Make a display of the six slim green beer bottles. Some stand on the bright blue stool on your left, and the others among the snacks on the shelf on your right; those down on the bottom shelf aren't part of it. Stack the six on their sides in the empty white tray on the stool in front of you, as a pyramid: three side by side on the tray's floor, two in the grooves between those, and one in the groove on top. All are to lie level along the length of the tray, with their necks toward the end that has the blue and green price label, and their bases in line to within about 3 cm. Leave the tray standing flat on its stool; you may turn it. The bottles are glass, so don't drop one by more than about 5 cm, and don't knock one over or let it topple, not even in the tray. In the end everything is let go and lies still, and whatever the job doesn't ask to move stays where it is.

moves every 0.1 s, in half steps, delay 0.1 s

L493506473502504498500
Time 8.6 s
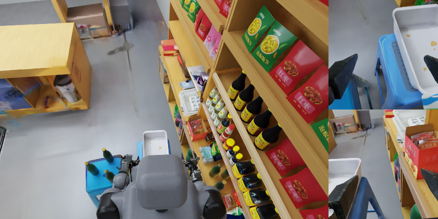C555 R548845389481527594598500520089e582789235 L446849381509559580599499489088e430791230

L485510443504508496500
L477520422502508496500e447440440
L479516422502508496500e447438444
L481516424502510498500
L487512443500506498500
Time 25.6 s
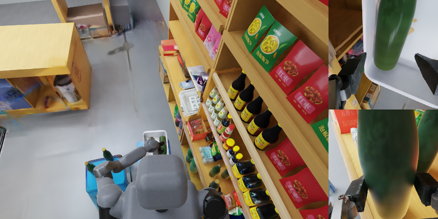C555 R595864336515535592598486490060e588764213 L497872413527588540411538475067e412785323

R453484532505480487490 L483482496498484480500
R454484534505482487490 L477486495498486482500
R442482539504478483490 L477480495499482478500
R444478539505480487490 L471486495500482482500
R446476540507480487490 L475488493498484482500
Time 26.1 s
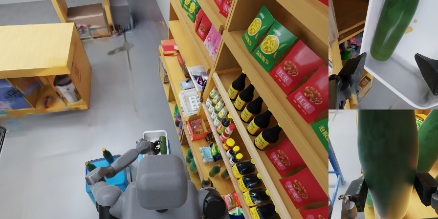C555 R582864342502535594596473508060e590766216 L491868412536582544424553462067e404786313

R441478543506478483490 L471484491497482478500
R444480543505480487490 L465488496500482482500
R445476545507480487490 L465490494500482482500
R437478545506476481490 L467486490497480478500
R442478543506482485490 L465490492498484484500
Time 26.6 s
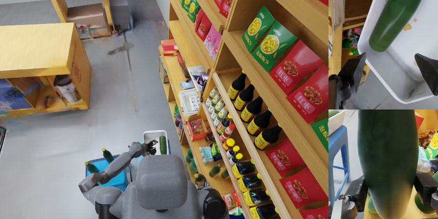C555 R568864349489536593587458526060e591769219 L483865410543576549442565450067e398786304

R445476545507482487490 L467490492500484482500
R439478547506478483490 L463488492499480478500
R444476543506480485490 L461496490498482484500
R445474547506480485490 L465494490498482482500
R439478549506478481490 L462490488499478478500
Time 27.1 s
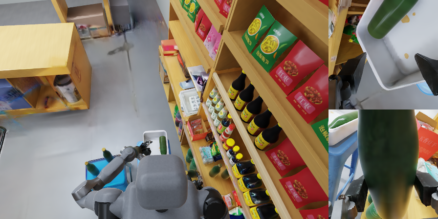C555 R556864356479538590574446540060e593774224 L476863408547568555462573442067e392785293

R449474544509482487490e503520522 L461498490500484486500
R447472546508482485490 L464498488498484484500
R441478549506478479490 L458492489499478476500
R450472542507482487490 L463500490500482484500
R451468548511480487490 L464504484498482484500
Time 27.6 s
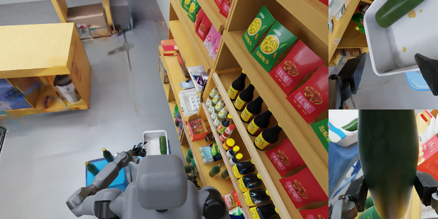C555 R545864363471541587558435550060e595778230 L467862405548561563483577438067e389784284

R443480551507476477490 L458496485499478478500
R434476558507472475490 L443502478499474476500
R435468562509472475490 L447504478497474476500
R439468561511472475490 L449506476497474476500
R440472559511472475490 L449506478499472476500
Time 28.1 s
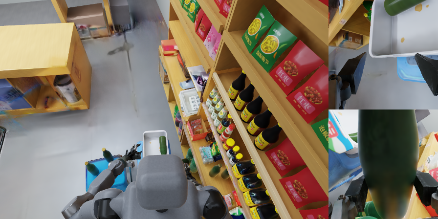C555 R531864374462548579526423559060e599784243 L456861401545551573516576437067e387783271

R442472559509472475490 L449510474499472476500
R444472559509472475490 L451510473499474474500
R447470560511472475490 L453510473499474476500
R446472558511472475490 L451510473499474476500
R448474556509472473490 L454510471499474476500
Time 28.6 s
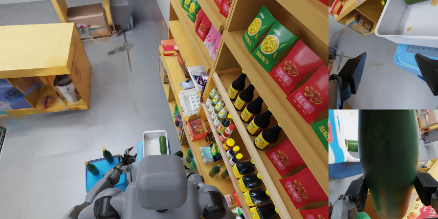C555 R521864383457555571495419559060e601789258 L445862395538542582544570444067e389783261

R450478554507474473490 L452512471499472478500
R452476556509474473490 L456512471499474476500
R450476556509472473490 L456512469499474476500
R448478554507472473490 L450510471499472478500
R448478554507474473490 L454510469499474478500
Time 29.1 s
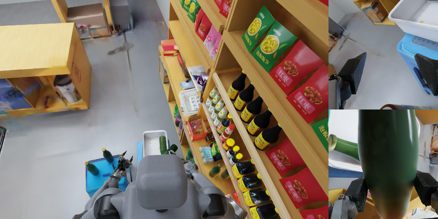C555 R510864394457567561456426551060e600793279 L433864388524534591573556460067e393783250

R444480553507474473490 L454510471501474478500
R443480551505472473490 L452512471501474478500
R443482549505472473490 L452512469499474478500
R443480551507474473490 L450510469499474478500
R443484547505474473490 L450508471501474478500
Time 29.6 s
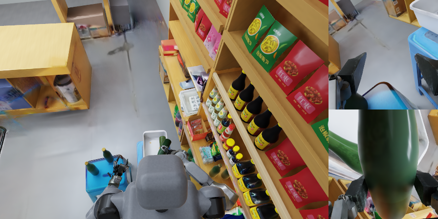C555 R500865402464577552427441536060e592795300 L422866381509530595590539479067e399784242

R441486543503472473490 L451510473501474478500
R443486545503472471490 L449510474502474480500
R445486545505474471490 L449508474502474480500
R444488541505474471490 L447508474502474480500
R446492534503472471490 L447508476502474480500
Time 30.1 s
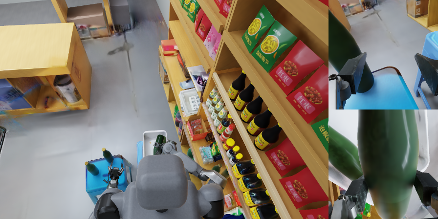C555 R489867409475586544408464517060e580793318 L410868375492528596598520502067e404785237

R453492532503474473490 L449506480502476482500
R461490529504480479490 L458506483502480484500
R468490524502484484490e464472554 L466504486503484488500
R480490516503490490490e483474542 L481504492501492494500
R486488518503492492490 L483502494499494494500
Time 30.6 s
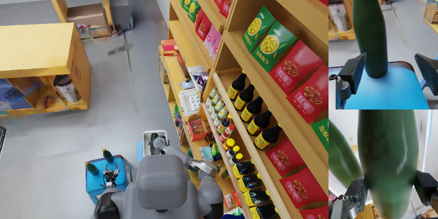C555 R482868413483590540402482501060e569789331 L401869371481528594598507518067e408785234

R487490514503492492490 L481502496501492494500
R483492510501492492490 L481500496501492494500e517506494
R481490510503492492490 L483502496501492494500
R483488514503492494490e488474534 L481500496501492494500
R485490512503492494490e492470535 L485502496501494494500
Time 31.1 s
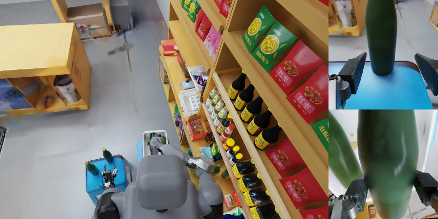C555 R480870413488592538401489495060e566786335 L397869370476528593597501525067e410786233

R490488517503492492490 L485502496502494496500
R492488515502496496490 L490502497
R487486510 L496500498
R491486507
R491488507
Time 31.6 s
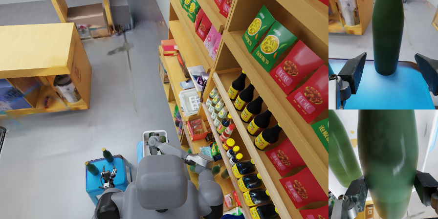C555 R480869414490592538401493492060e564783339 L395870369474528592596499527067e411786232

R491488507
R493488505
R494492505
R496496502
hold
hold
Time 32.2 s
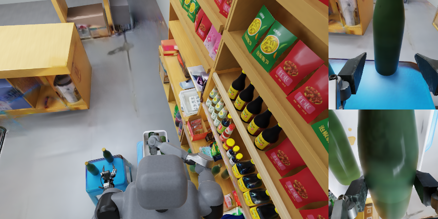C555 R479868415490592539401492491060e564783339 L395870369474528592596499527067e411787233

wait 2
R492528501500500504490 L496504515500500500521
R484558502501498510490 L491510529500500500521
R485580496499498510490 L489512542500500500516
R499562492 L493508529500500500506
R498558496496502504490 L494510533
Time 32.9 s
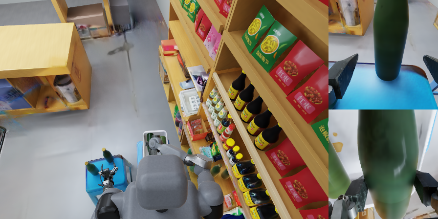C555 R476879416483590539401486490060e562784338 L393871375474528592596499528087e411789237

R486560500499500510490e482500504 L494516539
R487566495499500508490e480500502 L491512543
R498558496498500504490 L492510535
R500532502 L496508519e512512515
R500518496 L498508520e514514517
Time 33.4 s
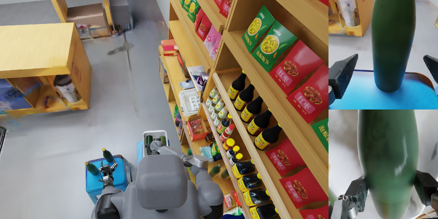C555 R473890417477589539403479490060e558785338 L391873382474528592596499527088e411793244

R495512493 L495510523
R493510491 L491506529500498500500
R493510493 L495506523
R497510494 L496504519
R497508494e497494508 L496506517
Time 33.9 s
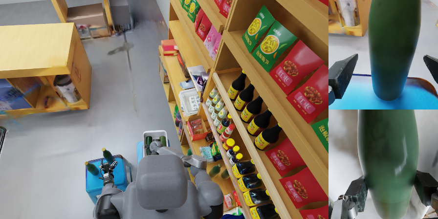C555 R471891416477589539403479490060e556785338 L389875387473528592596499529088e413795247

R497508494e497492508 L498506518
R498506498 L500506518
R500504500 L502504514
L503504508
L502502504
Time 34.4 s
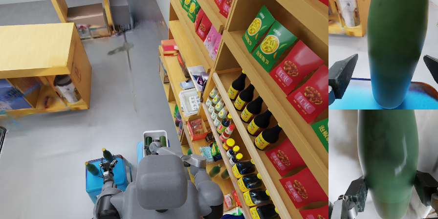C555 R471892415477589539403479490060e556785339 L389876390473528592596499529088e413796250

L502502504
L502500504
L502500504
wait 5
R500500500500500500514 L500500500500500500460
R500500500500500500508 L500500500500500500460
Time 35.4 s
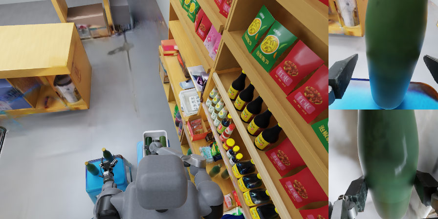C555 R471893415477589539403479490061e555785339 L389876390473528592596499528080e413796250

R500502500500500500506 L500500500500500500463
R502504496 L500500500500500500482
R504506496 L500500500500500500483
R504504496 L500500500500500500483
R507476489 L502486498500504504490
R510446485 L502470498499506506490
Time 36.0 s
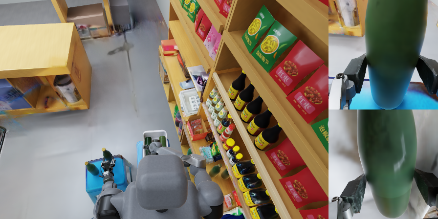C555 R471891415477589539403480490067e558784339 L389876390474529592596500528060e412795250

R509426487500502504500 L506468499497514512490
R511424491501506506500 L509468509500522518490
R511442493501506506500 L508472513502518516490
R509462495502516514500 L514476515502520518490
R513476494501528522500 L522476518501526522490
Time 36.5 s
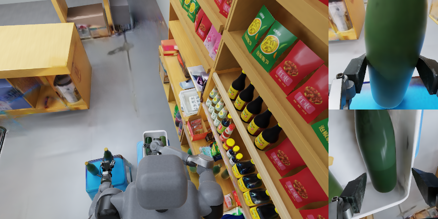C555 R471875412474587541404473496067e568785337 L392874389484530594598513512060e406792249

R521482490501532524500 L527476521499530524490
R523482487501532526500 L527474527499528524490
R522482485499530526500e546514461 L534474534501528522490
R526484485499530526500e544514461 L541472538503530522490
R531482488499530526500 L541474538501530524490
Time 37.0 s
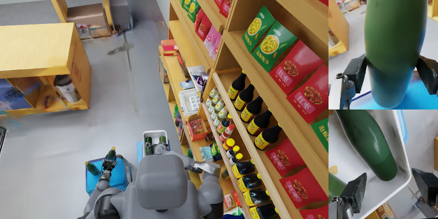C555 R475869410467580551415451521067e578789327 L400873392503534594593534485060e398788252

R532484482499530526500 L538478536501528524490
R536484484499530526500 L543474539501530522490
R538486480497530529500 L547472541501530522490
R544488479497530529500 L545470541503530522490
R548490478499530528500 L549472543503530522490
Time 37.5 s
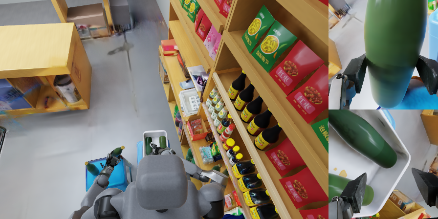C555 R482864407462570560439432541067e587793313 L410873397520540589576551460060e392785259

R550492476499530528500 L549472541503530522490
R553496474497528527500 L549470541503528522490
R557498471497528527500 L549468541503528524490
R559496473497528529500 L551468540503530524490
R563500469497528529500 L551468540503530522490
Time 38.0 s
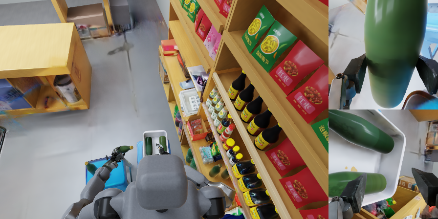C555 R493861401460560569471420553067e594795294 L421872403532550581550563441060e388783268

R567500468497528529500e515502404 L549468539503530522490
R570504464497528529500e510500398 L548466537503530524490
R572506464497528529500 L548466537503530524490
R572508462497528529500 L550466536503530522490
R574506461497528529500 L550466535503528522490
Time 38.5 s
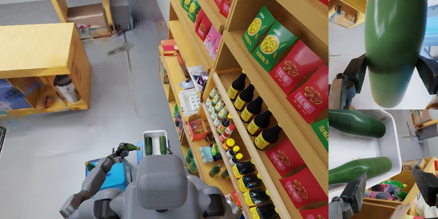C555 R506859395463551578504417556067e597795275 L431871407540560570521568430060e385781277

R547508472496516517500 L531468529506516513490
R547508472498514514500 L531468527505518511490
R557500471501520522500 L537474524502524518490
R551512470498516516500 L533472526504518514490
R551512468498516516500 L535466528505518511490
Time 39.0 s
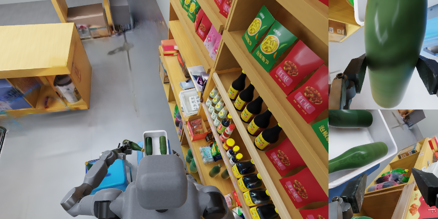C555 R520860388468545584531422554067e598791259 L439869411542568560494568427060e385780286

R561506469499522522500 L539474522502522518490
R551512468498516516500 L535472522504518514490
R549512468498516516500 L541466527505518511490
R560508465498522520500 L541474522502522518490
R552512466498518516500 L539474522504520514490
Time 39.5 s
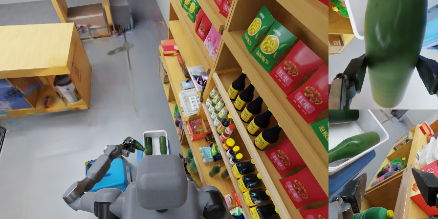C555 R533859381475538589554429546067e598788248 L445868412539576551471563428060e386779293

R550512464498516516500 L541470523505520511490
R560508463501520522500 L538476520502522518490
R552512466500518516500 L538476520504518514490
R554514464498518516500 L543470523506520513490
R558506461501520522500 L540476520502522518490
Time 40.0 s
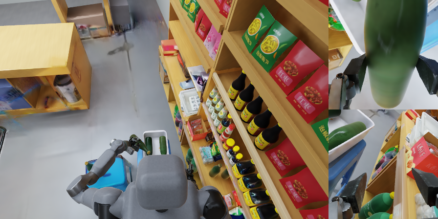C555 R545860374483534592572440536067e596783238 L452867414536582544450557435060e388779302

R554510464498516516500 L538476520502518514490
R552512462498518514500 L543476521504520514490
R560504461500522520500 L538482518502522520490
R550510462500518516500 L538482516502518516490
R554510462500518516500 L542480517504520514490
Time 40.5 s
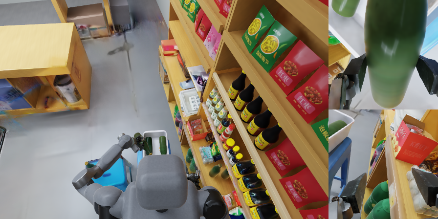C555 R558860365493532595586453522067e594779230 L461865415529588537431546444060e393779311

R560506461500522520500 L538484518502522520490
R552508464500518516500 L538484516502518516490
R550508464502518516500 L542484517504520514490
R560506461502522520500 L538490516502522520490
R550508464500518514500 L536490514502518516490
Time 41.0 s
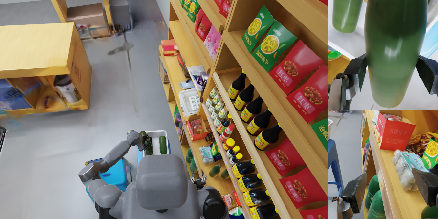C555 R572861357505529596595470504067e592775225 L467866416519593531415531458060e400779321

R550506464500518514500 L544488515502520516490
R558504463502522520500 L538494514503522522490
R548506466502518516500 L538492514502518516490
R547506468502518514500 L540492512502518514490
R549504468502520516500 L530496513502518518490
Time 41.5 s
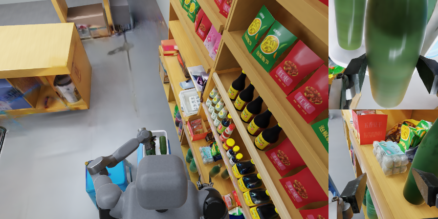C555 R584861349517529594598484487067e590772220 L476867416509596528405517473060e409778329

R547504470502518514500 L535496510502518516490
R526504481501508508500e484494488 L527492509501512508490
R523504487501506506500e485498490 L517492510501508508490
R528504485503510508500 L512494513503508510490
R527502487503510508500 L523494509503510508490e517482526
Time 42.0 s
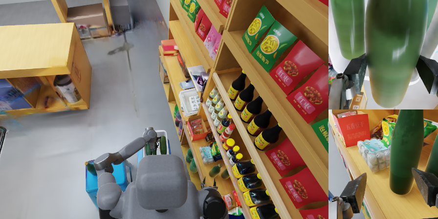C555 R592861344525529592597494476067e587770217 L481868417501596527402506483060e416777334

R521504488501508506500 L521494508503508506490e513478527
R515502490500506504500 L514490513503506506490
R513502492500504504500 L511490511502506504490
R513502492500504504500 L513492509502506504490
R515502492500504504500e487500493 L513492511502506504490
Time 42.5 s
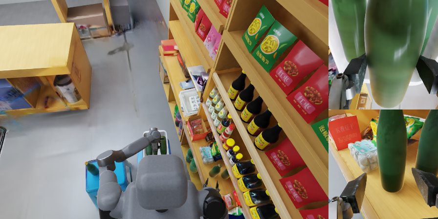C555 R597862342529529591595498470067e586770216 L484869416498596526401501488060e419775338

R513502494500504504500e485500492 L513492511502506504490e510482521
R509502495 L509490511e506482517
R504502498 L506488513
L505488511
L507488509
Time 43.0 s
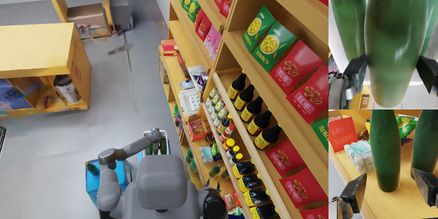C555 R598862341531530590595500468067e585769216 L485869416497596527400499491060e420773340

L507488509
L507488509
L505490507
L505494506
L502496504
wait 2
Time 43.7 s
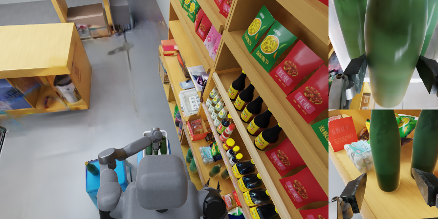C555 R598862341531530590595500468067e585770216 L485868417497596527400499491060e421773340

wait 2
R507506523500500500521 L500526500
R515512547500502500521 L500552498
R519510564502502500516 L497572488
R517508560504502500506 L492572483498498502490
R516508551 L493560489
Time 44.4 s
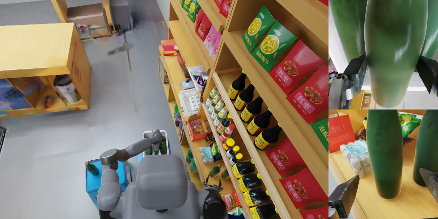C555 R601865350532530590594500467087e585775220 L486878418498596529400500491061e423775340

R509506529 L495536491
R507504523500502498500 L495530491
R507506523e491516513 L497530492
R505502528 L497534490500500502490e508500503
R504500522 L497530490e508500503
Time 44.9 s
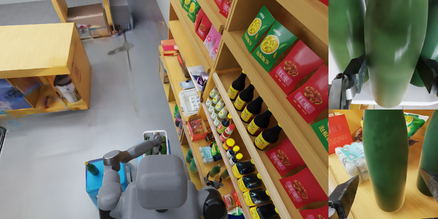C555 R604867357533530590594499466087e585779225 L486885417497596529400500490061e426777339

R504502518 L495522494
R504502518 L496518498
R506502517502502500500 L497520494
R504500518 L497522492
R504500514 L497520490
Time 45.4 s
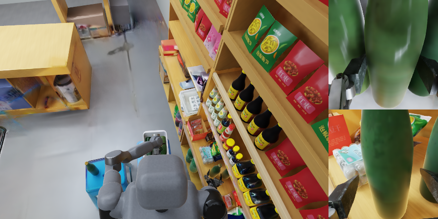C555 R605867360533529590594499466087e585781227 L486888417497595530400500491061e428777339

R501500506 L495514493
L497510492
L497508492
L497508492
L497508492
L497508492
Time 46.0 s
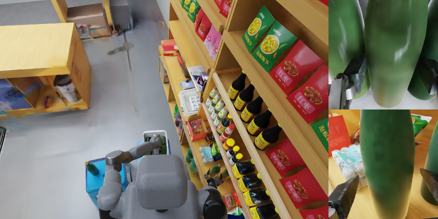C555 R605868361533529590594499465087e585782228 L486889417497595530400500491061e428778339

L497506494
L498502496
hold
hold
R500500502500500500460 L500500500500500500514
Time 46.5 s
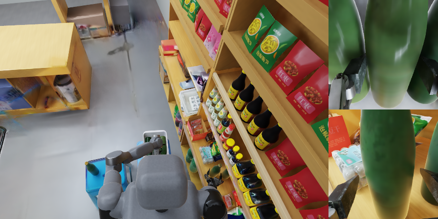C555 R605867361534529590594500465087e585782228 L486890416497596529400499491061e428778339

R500500502500500500460 L500500500500500500508
R500500500500500500463 L500500500500500500506
R500500498500500500481
R500500500500500500483
R500500500500500500483
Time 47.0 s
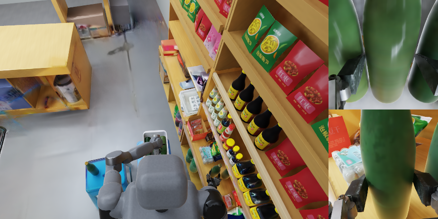C555 R605867361534529590594500465060e585782228 L485890417496596529400499490067e427778339

R500500500500500500483
R498484498498496498490 L501472494
R496468496497492494490 L501442490
R485466496498482484490 L503424494501496494500
R476466503501474476490 L505422491501490488500
R481474508502482484490 L501450494501492492500
